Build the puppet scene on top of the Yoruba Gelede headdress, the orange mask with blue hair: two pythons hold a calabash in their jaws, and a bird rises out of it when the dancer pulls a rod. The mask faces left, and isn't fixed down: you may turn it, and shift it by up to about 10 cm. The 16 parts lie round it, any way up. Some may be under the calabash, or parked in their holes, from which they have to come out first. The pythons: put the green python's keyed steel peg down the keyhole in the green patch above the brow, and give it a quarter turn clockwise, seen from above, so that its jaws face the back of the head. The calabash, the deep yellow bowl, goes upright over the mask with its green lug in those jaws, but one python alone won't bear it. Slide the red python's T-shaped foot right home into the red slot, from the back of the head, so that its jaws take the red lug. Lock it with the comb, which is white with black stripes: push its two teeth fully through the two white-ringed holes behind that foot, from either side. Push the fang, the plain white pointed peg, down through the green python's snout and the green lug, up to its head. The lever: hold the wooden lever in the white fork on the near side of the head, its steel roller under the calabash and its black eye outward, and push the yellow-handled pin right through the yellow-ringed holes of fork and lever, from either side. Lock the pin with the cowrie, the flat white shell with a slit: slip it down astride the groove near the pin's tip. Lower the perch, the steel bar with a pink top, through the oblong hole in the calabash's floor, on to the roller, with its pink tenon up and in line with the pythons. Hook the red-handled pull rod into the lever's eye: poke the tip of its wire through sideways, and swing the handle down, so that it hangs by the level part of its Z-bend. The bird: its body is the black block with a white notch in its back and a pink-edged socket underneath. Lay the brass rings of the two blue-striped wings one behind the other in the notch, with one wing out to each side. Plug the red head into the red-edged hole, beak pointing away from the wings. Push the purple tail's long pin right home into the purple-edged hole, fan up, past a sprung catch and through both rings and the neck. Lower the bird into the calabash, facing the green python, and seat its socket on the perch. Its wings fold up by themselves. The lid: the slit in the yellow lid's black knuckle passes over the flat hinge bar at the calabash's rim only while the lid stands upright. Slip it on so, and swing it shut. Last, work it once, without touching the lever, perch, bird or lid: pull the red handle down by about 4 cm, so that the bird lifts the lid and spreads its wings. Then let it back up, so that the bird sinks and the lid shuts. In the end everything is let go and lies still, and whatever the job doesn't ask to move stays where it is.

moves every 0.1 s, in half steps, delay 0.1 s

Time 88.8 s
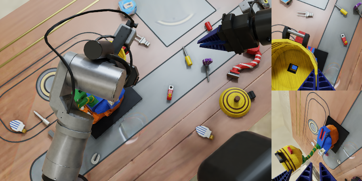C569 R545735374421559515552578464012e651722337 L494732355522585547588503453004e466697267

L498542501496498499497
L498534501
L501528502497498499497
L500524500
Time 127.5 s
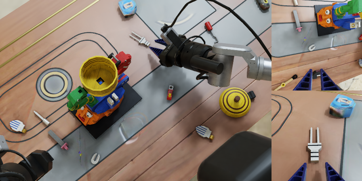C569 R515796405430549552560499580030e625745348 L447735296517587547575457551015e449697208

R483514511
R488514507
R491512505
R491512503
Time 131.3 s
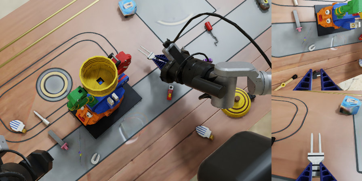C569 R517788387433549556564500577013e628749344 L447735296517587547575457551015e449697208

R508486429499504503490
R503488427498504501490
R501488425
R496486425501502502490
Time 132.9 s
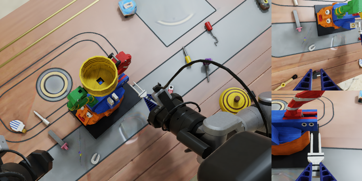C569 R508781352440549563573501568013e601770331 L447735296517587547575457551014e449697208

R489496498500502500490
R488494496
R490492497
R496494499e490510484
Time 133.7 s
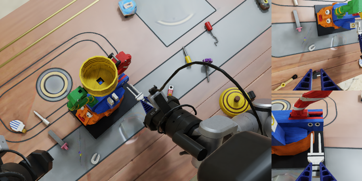C569 R506781350441550564574501568013e597773327 L447735296517587547575457551014e449697208

R499496503
R501496502
R501496502
R501496502
R499496503
R499496503
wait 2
R496494506503502501490
R492492507
R491496503
R491496503503500501490
R489494504e493510481
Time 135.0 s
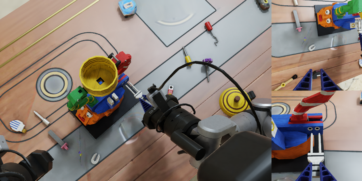C569 R505780351441548565574501567013e596773327 L447735296517587547575457551014e449697208

R491496503503500501490e494514477
hold
hold
hold
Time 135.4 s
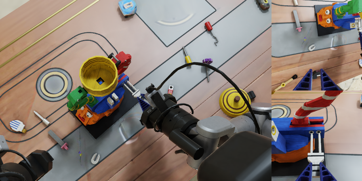C569 R504779352441547565574500567013e595775325 L447735296517587547575457551014e449697208

hold
R499500503
R495500504
R492500507
R490498508
R491498510
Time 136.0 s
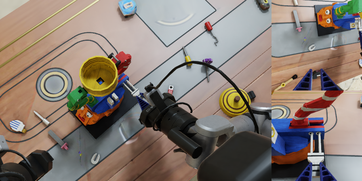C569 R503779353441547566574500567013e595775325 L447735296517587547575457551014e449697208

R491498510e493504492
R494498506e494506489
hold
hold
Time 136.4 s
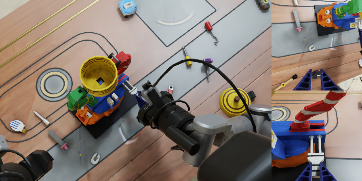C569 R501779354441547565574500567013e594775324 L447735296517587547575457551014e449697208

hold
R498498505
R495498508
R491498512
R490498512
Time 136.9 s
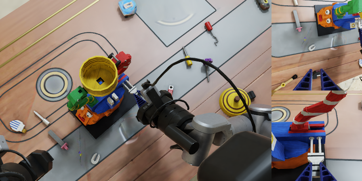C569 R501779355441547565574500567013e594775324 L447735296517587547575457551014e449697208

R490498512
R488498513
R488498515
R488498515
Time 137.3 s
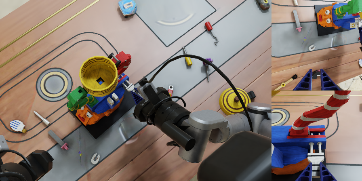C569 R498779357441547565574500567013e592774325 L447735296517587547575457551014e449697208

R490498512
R491498512
R493498509
R493498509
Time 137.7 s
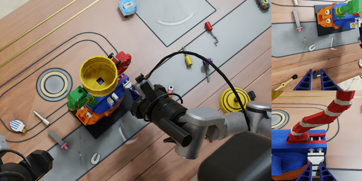C569 R496779360441547565574500567013e591773326 L447735296517587547575457551014e449697208

R491498512
R493498509
R496498506
R499498503
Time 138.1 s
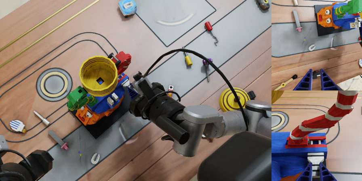C569 R495779361441547565574500567013e590773326 L447735296517587547575457551014e449697208

hold
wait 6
R499498503500500500514
R499498503500500500508
R500498500500500500505
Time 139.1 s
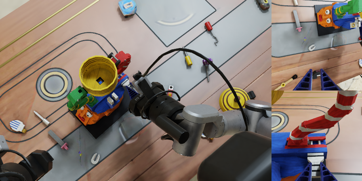C569 R495779362441547566575501567018e590773326 L447735296517587547575457551014e449697208

R501504497
R501504497
R501504497
R501504497
R509498488
R515492482
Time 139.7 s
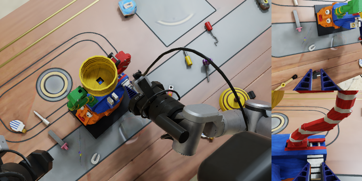C569 R495778362441547566575500567020e590773327 L447735296517587547575457551014e449697208

R509494484
R508496487
R512496485
R511494483
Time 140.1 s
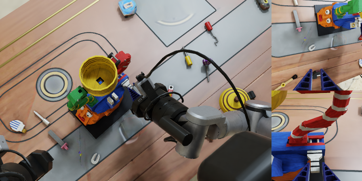C569 R497777359441547566575500566020e590773326 L447735296517587547575457551014e449697208

R508496487
R508496487
R508496487
R508496487
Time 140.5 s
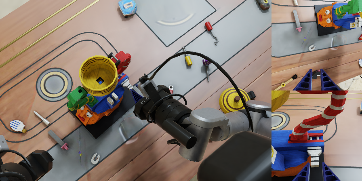C569 R499775357441547566575500566020e590773326 L447735296517587547575457551014e449697208

R507498489
R503500490
R500502494
R499502496
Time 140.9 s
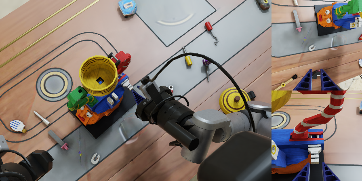C569 R500775356441547566575500566020e590773326 L447735296517587547575457551014e449697208

R499502496
R499502496
R499502496
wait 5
R504484516499494503500 L495518510502498506500
R506466534496488506500 L492536520507494512500
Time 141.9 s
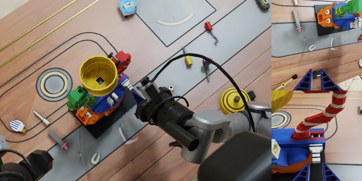C569 R500775356440548564574501568020e591773326 L447736296517586547575458551014e449697207

R511448553496488512500 L492550524506490517500
R509444554497486514500 L492554526505490519500
R512446555496486512500 L494554525505492519500
R515444554496486512500 L492554524507492519500
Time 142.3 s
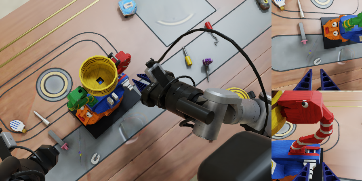C569 R500766364430545555565508576020e598769332 L445745302502585553576464554014e450698205

R520442555495486515500 L492556526507492519500
R522446554494486513500 L494556525505492519500
R529446551494486513500 L496556531507492519504
R537444548495484515500 L497560533507492521500
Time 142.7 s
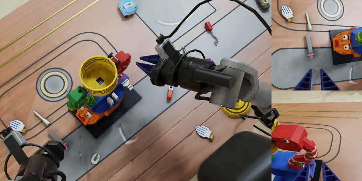C569 R503755373420541544554517583020e607764338 L442755308486581557576472558015e449700205

R535454543495486515500 L499556526504492518500
R542458534495486515500 L499556528506492517500
R551460524493482515500 L492560531507490521500
R549464523494486513500 L500556523504494516500
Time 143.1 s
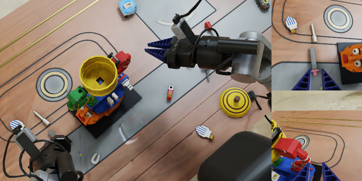C569 R510745378411534530539526588020e617760339 L439766315470574560575480563018e447707211

R554470514493486511500 L498554524504494516500e492562537
R563470503492482513500 L490556531507490521500e495576544
R562474507494486513500 L499556526505490515500
R564482500493488511500 L498554524505492515500
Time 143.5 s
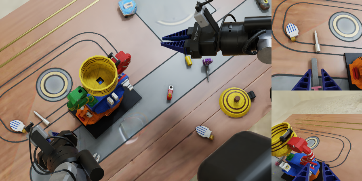C569 R521739379405526516524533591020e626759337 L438777321456566561573487567018e446719219

R567482491494486513500 L489552527507490519500
R565484491494486513500 L493556522504490516500
R541490496495492508500 L496536512502494510500
R535492496496494506500 L495528510501496508500
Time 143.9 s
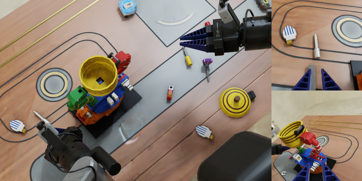C569 R533736377402519505512538592020e630760334 L437786327446558561571492570018e447731227

R535492490498492505500 L492526513503494509500
R534494494498494505500 L495528510503494508500
R526496495498496505500 L494524506502496506500
R521496494497496503500 L494518506502496506500
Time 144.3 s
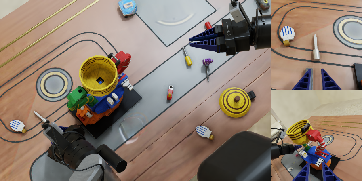C569 R539734375401515500506540592020e631761332 L436791329440553560569495573018e449736231

R518496496497496503500 L496514506
R516496496 L498512505499498504500
R514496497499498503500 L495510504e508522505
R513496495 L497514503501498504500e510522503
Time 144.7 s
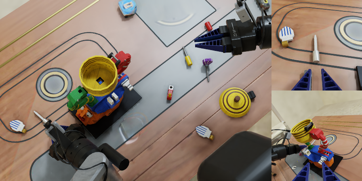C569 R542734374401513497503541591020e632761331 L435793331438551560568496573018e450739233

R514496497499496503500 L495512504
R512498498 L497508503501498502500
R505498502 L498504501
hold
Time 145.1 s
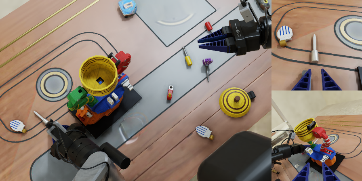C569 R544734373401512495500542591020e632761331 L435795332437549560567497574018e452742234

hold
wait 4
L489506506
L481512513499498503500
L479516518
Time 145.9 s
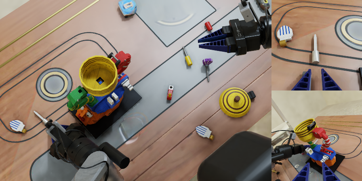C569 R544733373401512495500542591020e632761331 L434796332436549559567497575018e452743234

L483512519
L482508515
L488504513
L493502511
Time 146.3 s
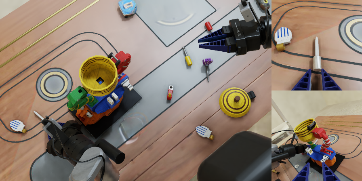C569 R544733373401512495500542591020e632761331 L430799335435549558566498575018e453744236

L493502509
L491504510
L490504512
L491502512
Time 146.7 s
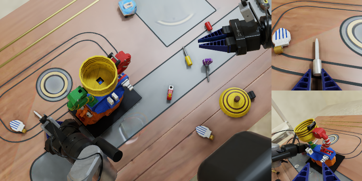C569 R544733373401512495500542591020e632761331 L429800337435549558566498575018e453744237

L496498506500500500482
L499498503500500500482
L501498504500502500489
L501498504500502500489
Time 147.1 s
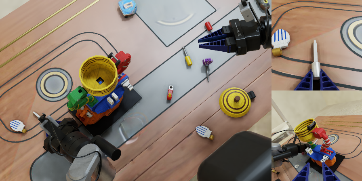C569 R544733373401512495500542591020e632761331 L428801337435549558566498575012e453744238

L501498502500500500489
hold
hold
hold
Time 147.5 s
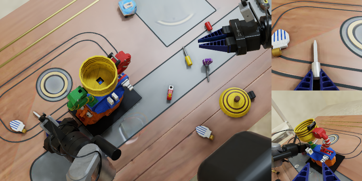C569 R544733373401512495500542591020e632761331 L428801338435549558566498575012e453744238

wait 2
L500482500
L500466500
L490438495504498494490
L483426487507496485490
L470430477513492476490
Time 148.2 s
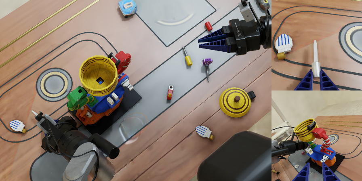C569 R544733373401512495500542591020e632761331 L427794336437551558565495576012e451740236

L467444474514492469490
L468454471514490467490
L471452472514488467490e488470449
L484452478513488465490e492472460
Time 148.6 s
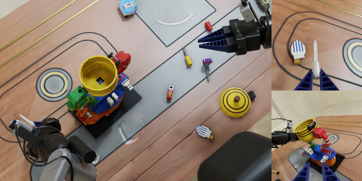C569 R544733373401512495500542591020e632761331 L421783331445560559556474579012e447730227

L489448483513488465490
L494444489511488466490
L497440492509488467490
L502438495509486467490
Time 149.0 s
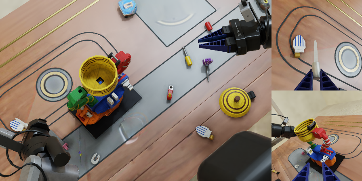C569 R544733373401512495500542591020e632761331 L421774328458568559540455580012e446724221

L507438495507486468490
L513436500506486468490
L513434502505484466490
L516434503504484464490
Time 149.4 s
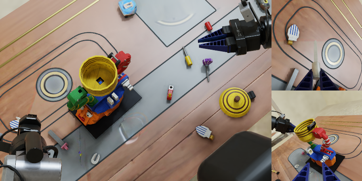C569 R544733373401512495500542591020e632761331 L424763327470576558519445581012e445719222

L521438505504484464490e501492525
L524438508503484467490e502492533
L529440509500484466490
L529440511498484467490
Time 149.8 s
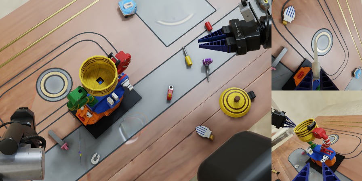C569 R544733373401512495500542591020e632761331 L430751327484581556494443582012e446716227

L530442513498484467490
L533444514498482467490
L535446515496482465490
L538452516494482466490
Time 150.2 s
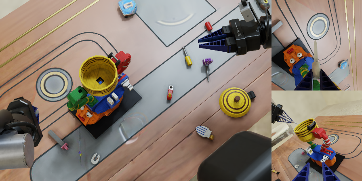C569 R544733373401512495500542591020e632761331 L437740329498585553470449581012e447711236

L537456519493480469490
L538462518491482469490
L541464519491482469490
L542472523491480469490
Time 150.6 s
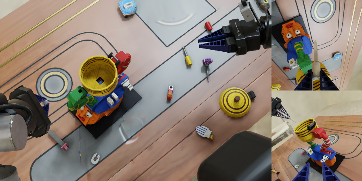C569 R544733373401512495500542591020e632761331 L445732333511587548449463578012e451705246

L546480528490480467490e524468536
L544492529488482472490e523472534
L533498526489482481490
L533500522491488482490
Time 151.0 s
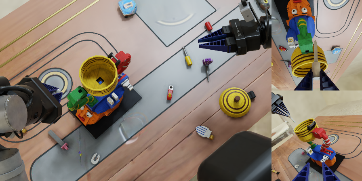C569 R544733373401512495500542591020e632761331 L454729338523587544433482572012e455701253

L517500511496494489490
L512500510497494492490
L515500512495492491490
L519500512495494491490
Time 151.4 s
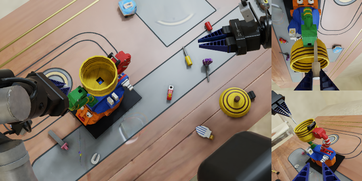C569 R544733373401512495500542591020e632761331 L458729341528586542427491568012e457700257

L513500508497494492490e505486502
L512502509497496492490e504486499
L502502506497494497490
L507500508498494494490
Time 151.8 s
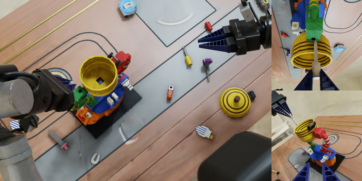C569 R544733373401512495500542591020e632761331 L462729343532586540425497566012e459698259

L512500509498496494490
L506500506
hold
hold
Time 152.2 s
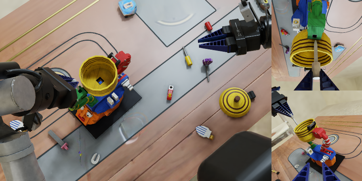C569 R544733373401512495500542591020e632761331 L463729344533585540423500564012e460698260

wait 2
L502504499
L504510501501502497490
L503512501
L500508500
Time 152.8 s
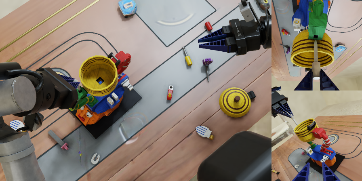C569 R544733373401512495500542591020e632761331 L464731344534585540424500565012e460698260

hold
hold
hold
hold
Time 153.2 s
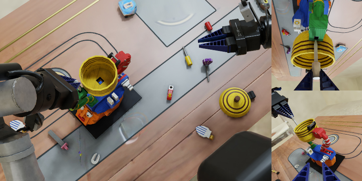C569 R544733373401512495500542591020e632761331 L464731344534585540424500565012e459699260

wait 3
L498504501500502500490
L498506501
L500510500497504499490
L503514501
L503512501
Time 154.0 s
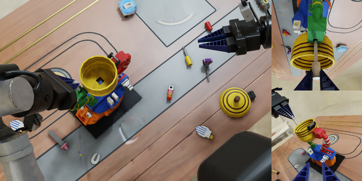C569 R544733373401512495500542591020e632761331 L464732344536585539425501566012e459700260

L502512499501502502490
L500514500500504500490
L500512500
L502508499e499494498
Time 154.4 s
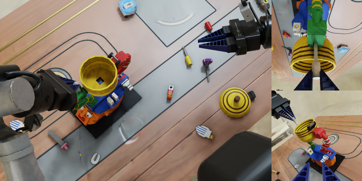C569 R544733373401512495500542591020e632761331 L464735344536585539426501567012e459701260

L502504499e499492496
L496502499
hold
hold
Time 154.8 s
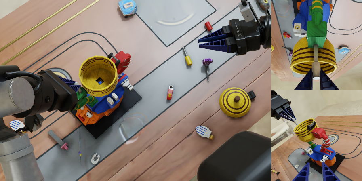C569 R544733373401512495500542591020e632761331 L464735344537585538426501567012e459700260

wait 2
L502504499501502502490
L502508499
L499516498500504500490
L497520499
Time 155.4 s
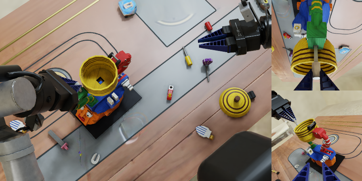C569 R544733373401512495500542591020e632761331 L464736344536585538427500569012e459700260

L500522500497504499490
L501526497
L499524498498504501490
L497518499
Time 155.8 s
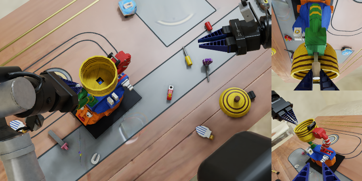C569 R544733373401512495500542591020e632761331 L464740344538585537429501571012e459702261

L497514499
L499518498500502500490
L499522498497504499490
L499524496e501500502
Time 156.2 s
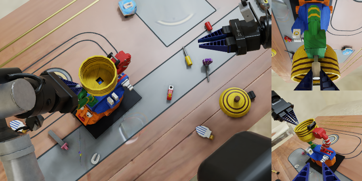C569 R544733373401512495500542591020e632761331 L464741345538584537431500572012e459703260

L499518498e499498498
L495504498
hold
hold
